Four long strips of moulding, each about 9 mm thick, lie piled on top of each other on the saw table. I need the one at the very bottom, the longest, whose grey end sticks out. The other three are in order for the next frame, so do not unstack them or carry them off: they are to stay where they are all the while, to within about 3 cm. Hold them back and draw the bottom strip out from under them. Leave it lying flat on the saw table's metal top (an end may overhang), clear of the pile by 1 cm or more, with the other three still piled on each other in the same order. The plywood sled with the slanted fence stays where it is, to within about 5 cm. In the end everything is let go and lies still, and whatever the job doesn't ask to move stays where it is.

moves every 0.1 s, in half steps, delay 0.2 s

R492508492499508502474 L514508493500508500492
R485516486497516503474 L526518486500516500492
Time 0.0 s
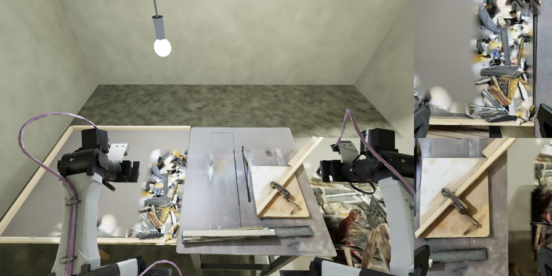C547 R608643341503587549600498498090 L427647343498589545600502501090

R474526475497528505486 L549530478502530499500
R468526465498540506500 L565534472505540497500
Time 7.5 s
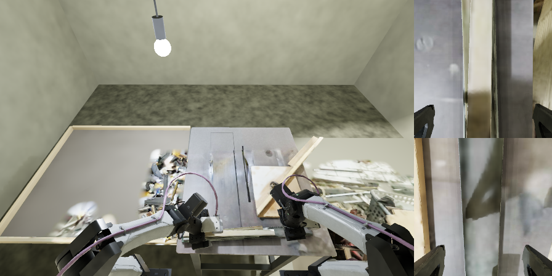C547 R583709314518598499505498400064 L504707310553585501504498400082

R501514504 L509514506
R501514504 L507514506
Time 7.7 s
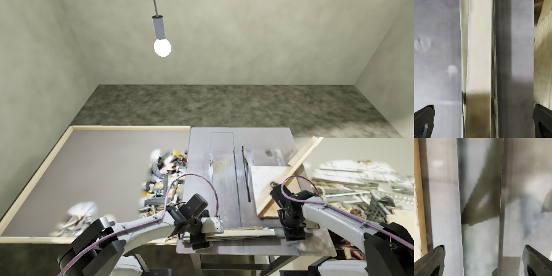C547 R583710314518598499505498400064 L504708310553585501504498400082

R501514504 L506514508
R501514504 L508514508
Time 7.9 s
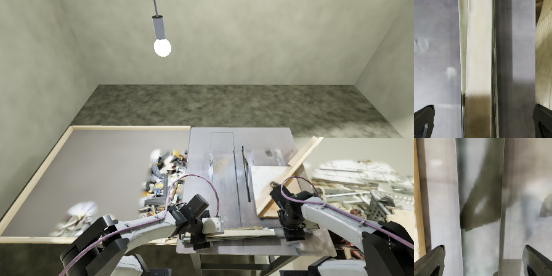C547 R583711314518598499505498400064 L505710310553585500504498400082

R501514504 L508514508
R501514502 L506514508
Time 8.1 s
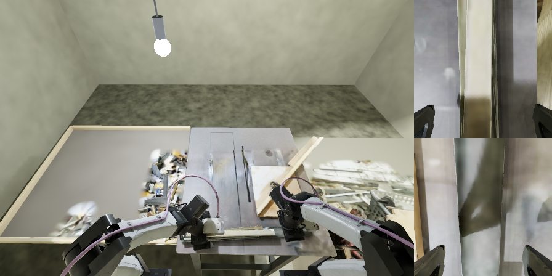C547 R583712314518598499505498400064 L505711310553585500504498400082

R501514504 L506516510
R503512505 L506514510
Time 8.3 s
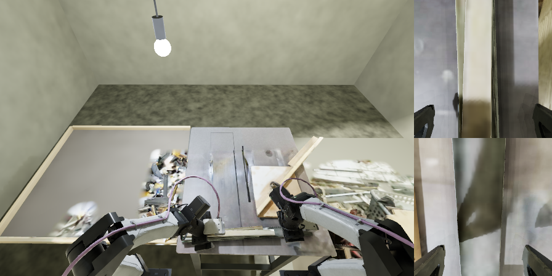C547 R583713314518598499505498400064 L506712310553585500504498400082

R501514504 L506514510
R501514504 L506514508
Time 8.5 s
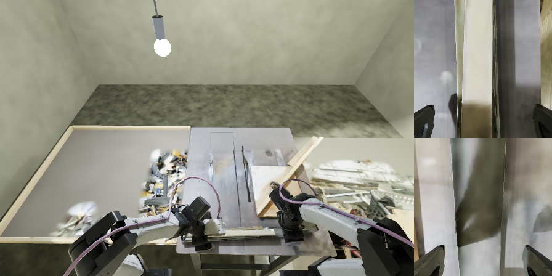C547 R583714314518598499505498400064 L506713310553585500504497400082

R501514502 L506514508506498502500
R501508504 L506516510506498502500
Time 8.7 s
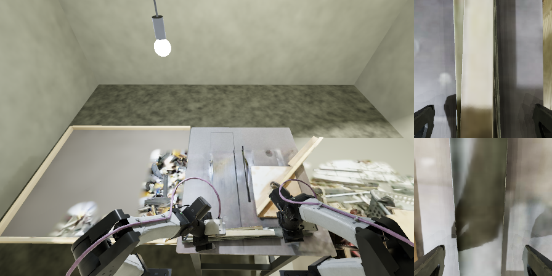C547 R583715314518598499505498400064 L507714310554584500504497400082

R501504504 L505516512506496502500
R501502504 L505516512506496502500
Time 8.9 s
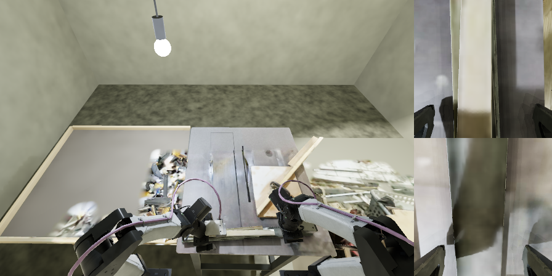C547 R584716314518598499505498400064 L507715310554584500503497400082

L505516512506496502500
L505516512
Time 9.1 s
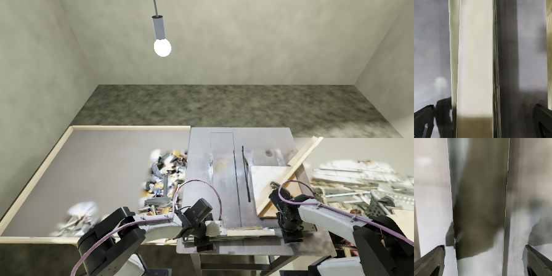C547 R583716314518598500505499400064 L508717310554584500504498400082

L502520509
L498524506501496504500
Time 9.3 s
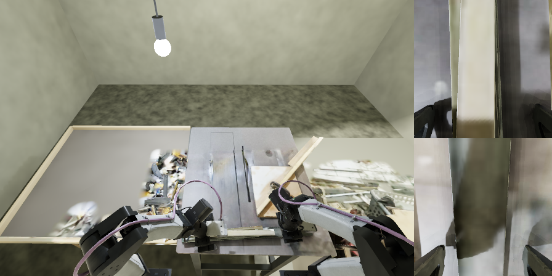C547 R583716314518598500505499400064 L509717311555583501504499400082

L495530503500496506500
R500500500 L500500500500500500500
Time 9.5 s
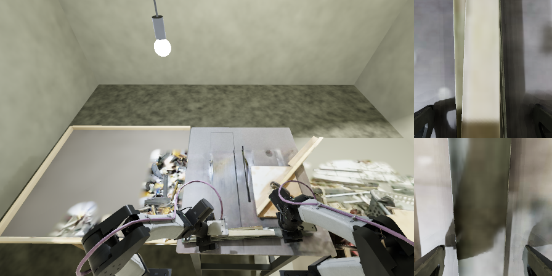C547 R583716314518598500505499400064 L511717311557582502504500400082

L500500500500500500500
L496502499
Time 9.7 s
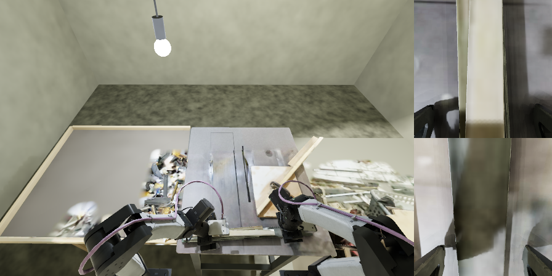C547 R583716314518598500505499400064 L512717312558581502504500400082

L496502499
R500502500500500500495 L504496499501500498495
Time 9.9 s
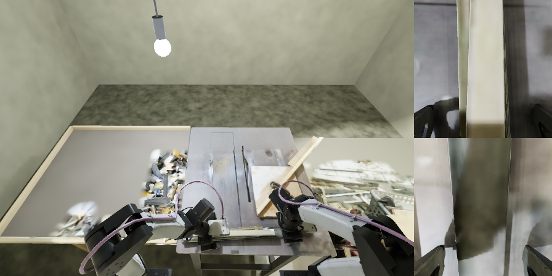C547 R583716314518598500505499400064 L512717312558581502504500400082

R501504502500500500495 L510492501500498494495
R501506502500500500494 L514488502500498492494
R501506502 L518486503501498490494
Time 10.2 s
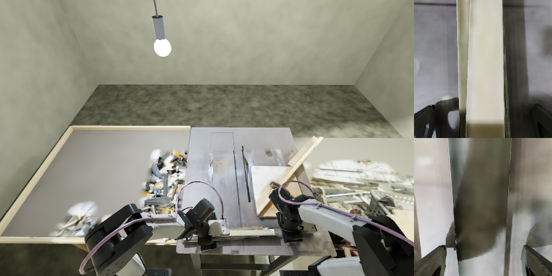C547 R583716314518598500505499400060 L512717311558581502504500400078

R501504504 L522482504501498490494
R501504504 L521482506501498488494
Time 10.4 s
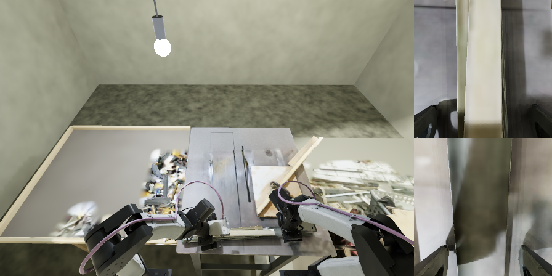C547 R584717314518598500505499400056 L513716311560580502505499400074

R501504504 L521482506501498488494
R501502504 L517484506503498490494
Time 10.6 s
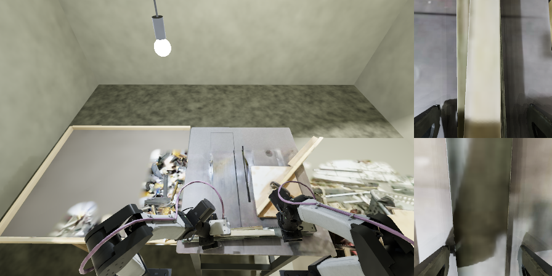C547 R584717315518598500505499400056 L514716311561579502505499400070

R501502504 L511488505502500494494
R501502504 L507492504503500497494
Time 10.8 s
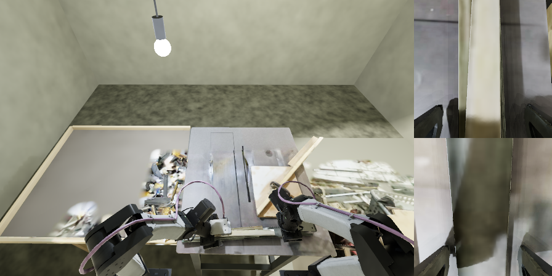C547 R584717315518598500505499400056 L515715311563577502505499400066

R501502504 L507492504503500497494
R501502504 L505494505503500497494
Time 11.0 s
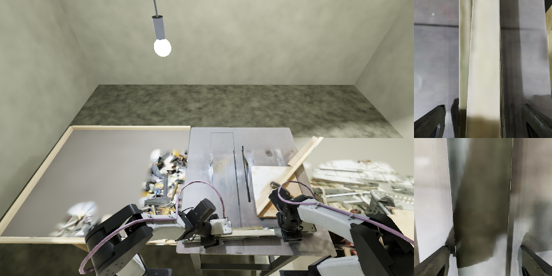C547 R584717315518598500505499400056 L516714311564577502505499400062

R501502504 L505494505503500497494
R501502504 L505494505502500499494
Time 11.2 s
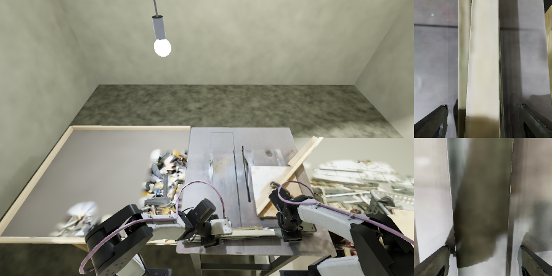C547 R584717315518598500505499400056 L516714311564577502505499400057

R499502504 L503494505502500499494
R499502504 L503494505502498499494
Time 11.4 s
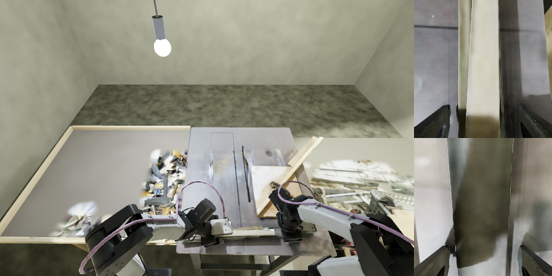C547 R584717315518598500505499400056 L516714311564577502505499400053

R501502504 L503494505502498499494
R501502504 L503494505502500499494
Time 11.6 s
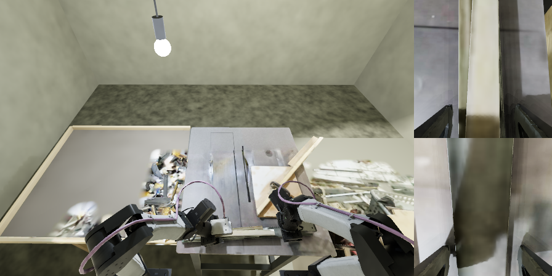C547 R584717315518598500505499400056 L516714311564577502505499400049

R501502504 L503494505502500499494
R501502504 L503494505502500499494
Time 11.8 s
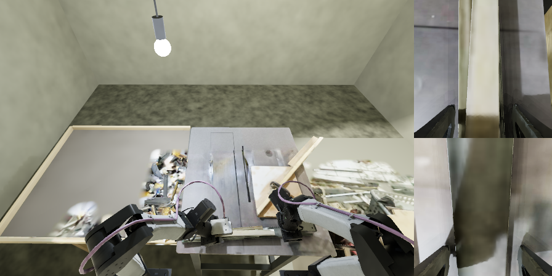C547 R584717315518598500505499400056 L516714311564577502505499400045

R501502504 L503494505502500499494
R499502504 L503494505502500499494
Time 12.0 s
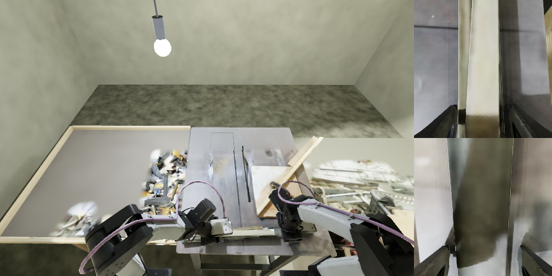C547 R584717315518598500505499400056 L516714311564577502505499400041

R499502504 L502494507502500499494
R501502504 L503494505502500499494
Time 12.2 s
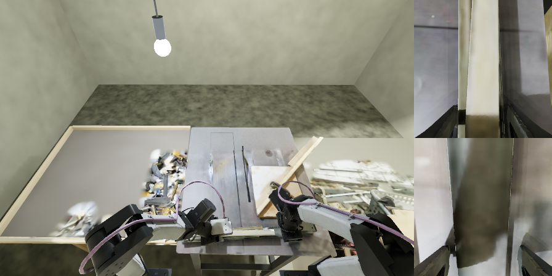C547 R584717315518598500505499400056 L516714311564577502505499400037

R501502504 L503496505502500499494
R501502504 L503496505502500499494
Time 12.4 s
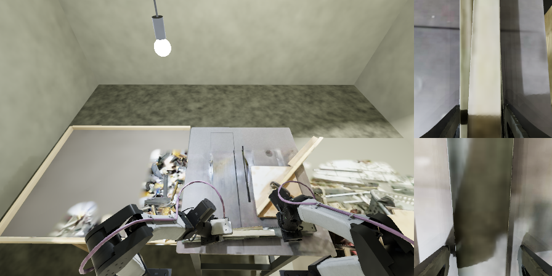C547 R584717315518598500505499400056 L516714311564577502505499400034

R501502504 L503496505502500499495
R499502504 L503496505502500499507
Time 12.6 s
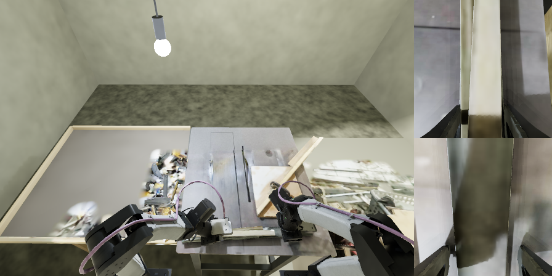C547 R584717315518598500505499400056 L516714311564577502505499400034

R499502504 L503496505
R501502504 L503496505
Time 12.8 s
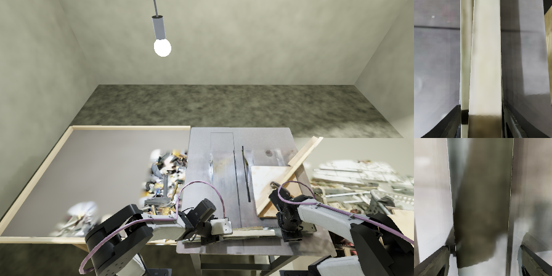C547 R584717315518598500505499400056 L516714311564577502505499400033

R501502504 L503496505
R499502504 L503496505
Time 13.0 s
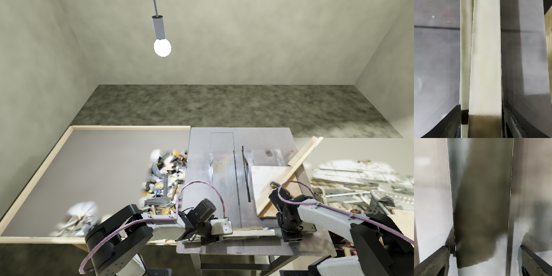C547 R584717315518598500505499400056 L516714311564577502505499400033

R499502504500500500460 L503496505502500499490
R499500504502500501460 L503496503
R501500498498500499462 L503496503
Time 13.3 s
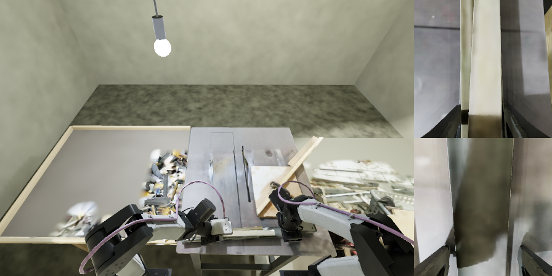C547 R584717315518598501505500400040 L516714311564577502505499400033

R501500498498500499462 L503496503
R507498496498500499462 L503496505
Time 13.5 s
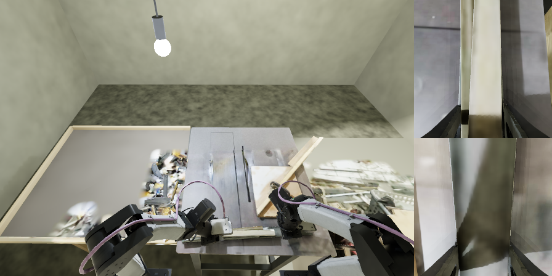C547 R584717315518598501505500400040 L516714311564577502505499400033

R514496495 L503496503
R534496488 L503496503
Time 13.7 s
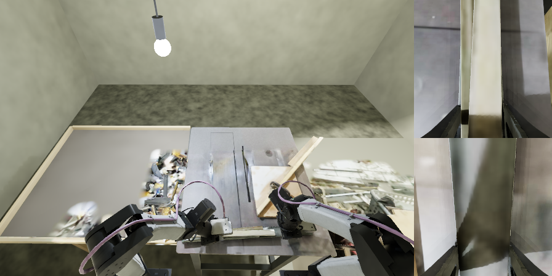C547 R584717315518598501505500400040 L516714311564577502505499400033

R550496482 L503496503
R570496471 L501496504
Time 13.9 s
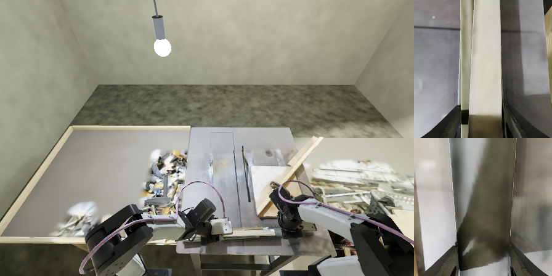C547 R585717316518598500504500400040 L516714311564577502505499400033

R577496466498496499490 L501496504
R559496472498494499490 L501496504
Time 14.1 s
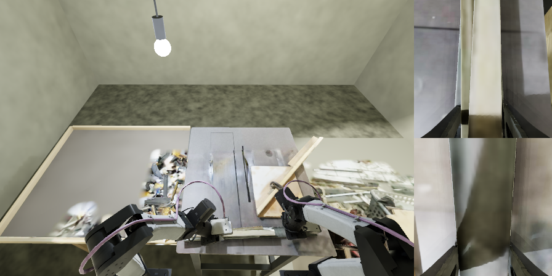C547 R591717314518598500501500400040 L516714311564577502505499400033

R558496474498490499490 L503496503
R563496471498490499490 L503496503
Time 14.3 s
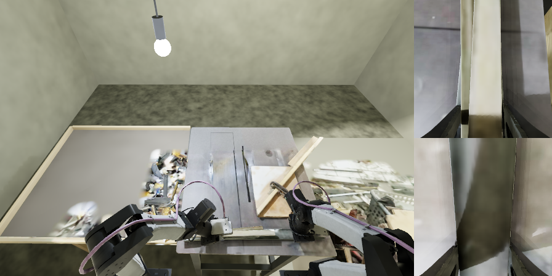C547 R597717311518598500498500400040 L516714311564577502505499400033

R563496471500490500490 L503496503
R565496472500488500490 L503496505
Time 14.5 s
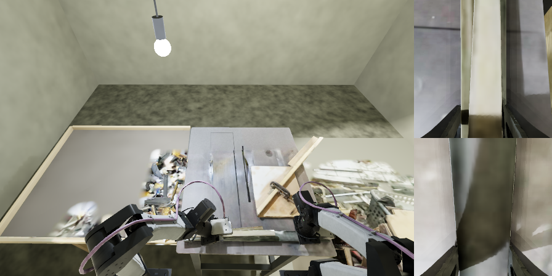C547 R602717309518598499498500400040 L516714311564577502505499400033

R566496476500484500490 L503496505
R556498482500484500490 L501496504
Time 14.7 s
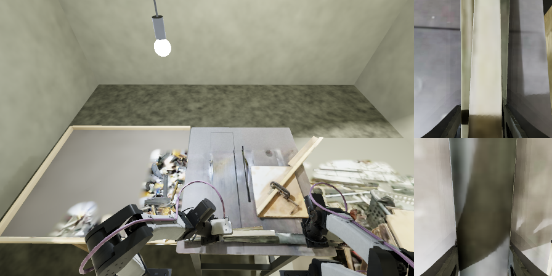C547 R608717306518598499496500400040 L516714311564577502505499400033

R552496489501482498490 L501496504
R547496496501482498490 L501496502
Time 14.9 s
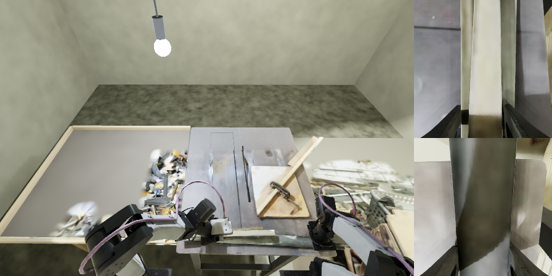C547 R614717303518598498495499400040 L516714311564577502505499400033

R546496498502484499490 L503496503
R532498502502486499490 L503496503
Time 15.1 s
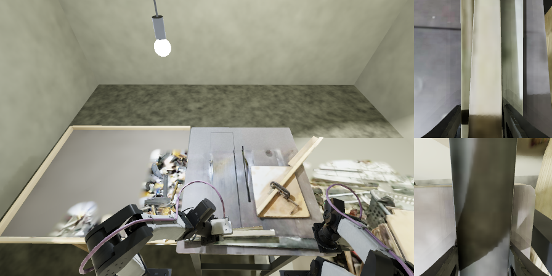C547 R617717302518598498496499400040 L516714311564577502505499400033

R527498507502486499490 L503496505
R525498508502488499490 L503498505
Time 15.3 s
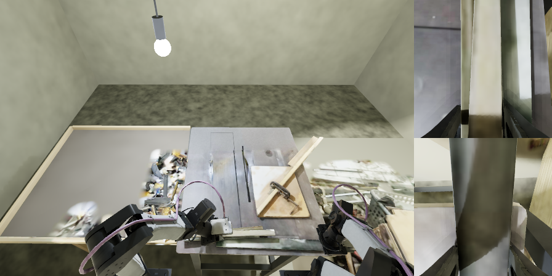C547 R620717301517598498497499400040 L516714311564577503505499400033

R527498509502490499490 L503498505
R500500500500500500490 L500500500500500500490
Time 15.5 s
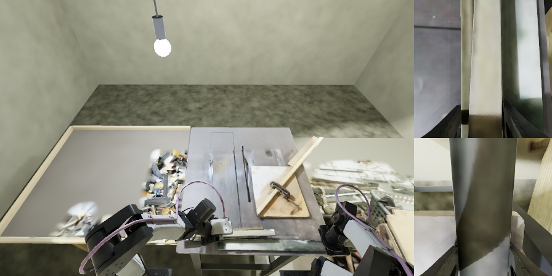C547 R622717301518598498499498400040 L516714311564577503505499400033

R500500500
hold
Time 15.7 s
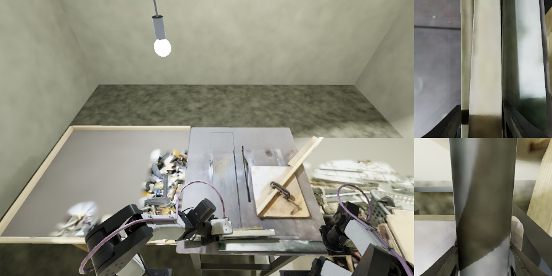C547 R623717301517598498499498400040 L516714311564577503505499400033

hold
hold
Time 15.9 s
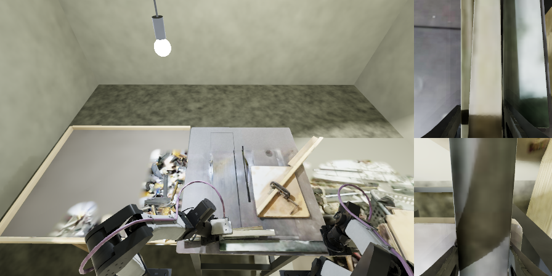C547 R623717301517598498499498400040 L516714311564577503505499400033

R498498499502500499490 L499500502
R501496498505498497490 L501500504
R505496497504496499490 L500500506
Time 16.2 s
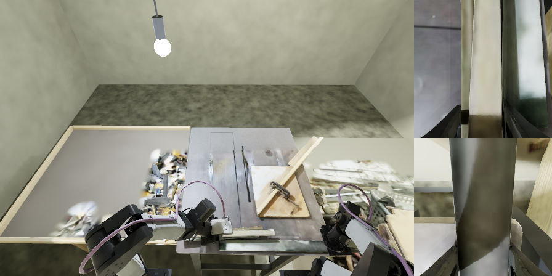C547 R623717301517598498499498400040 L516714311564577503505499400033

R509496498502494499490 L501500511
R511498499502492499490 L501500513
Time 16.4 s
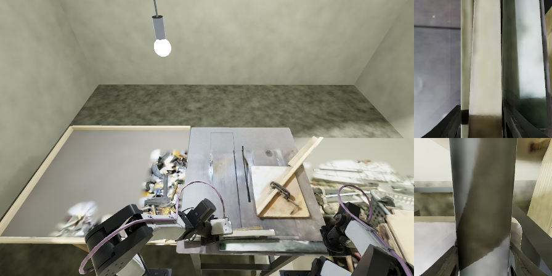C547 R622717300518598499499499400040 L516714311564577503505499400033

R510498503502490499490 L502500515
R508498502502492499490 L505502514
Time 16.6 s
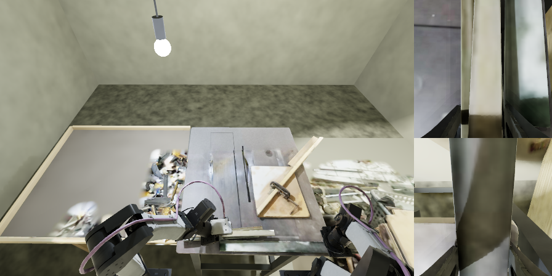C547 R623717300518598499499499400040 L515715312563577502506499400033

R507498504502492499490 L507504512
R505498505502494499490 L508506510
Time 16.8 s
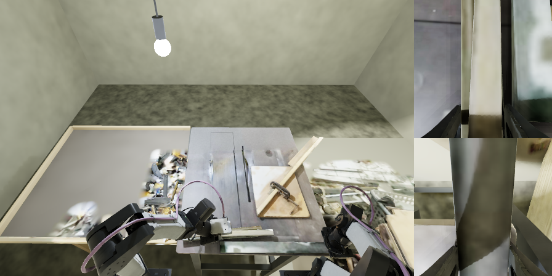C547 R623717300518598499500499400040 L515715312563578502506499400033

R505500505502494499490 L508506510
R505500505 L506504508
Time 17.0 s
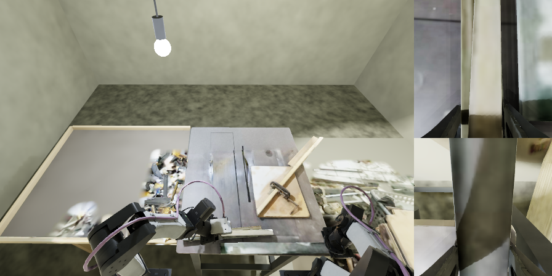C547 R623717299518598499501499400040 L515716312563578503505499400033

R505500505 L502502507
R503500505 L500502506
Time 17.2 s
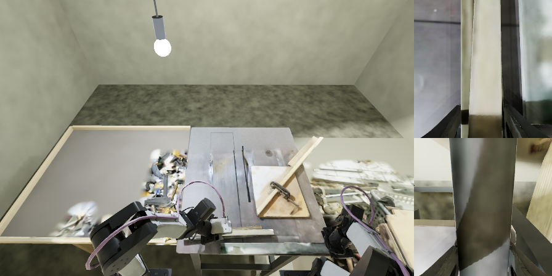C547 R623717299518598499501499400040 L516716313564577503505499400033

R503500505 L501502504
R503500503 L501502504
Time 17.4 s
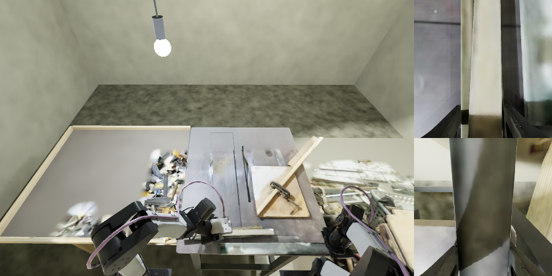C547 R623717299518598499501499400040 L516716313564577503505499400033

R503500503 L501502504
R501500504 L501502504
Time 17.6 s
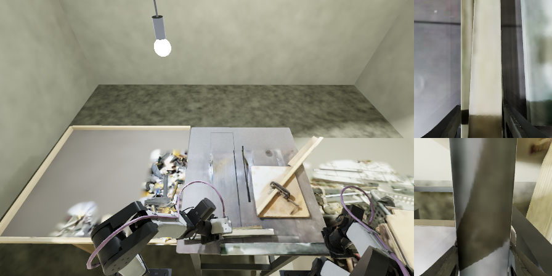C547 R623717299518598499502499400040 L516716313564577503505499400033

R501500504 L501502504
R501500504 L501500504
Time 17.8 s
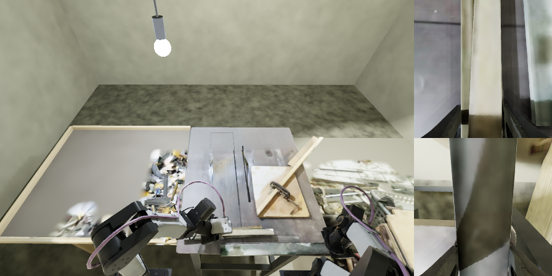C547 R623717299518598499502499400040 L516716313564577503505499400033

R501500502
R501500502
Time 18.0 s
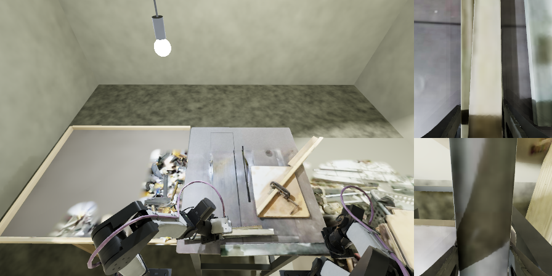C547 R623717299518598499502499400040 L516716313564577503505499400033

R501498504 L501500502500500500519
R501498504 L501500502500500500519
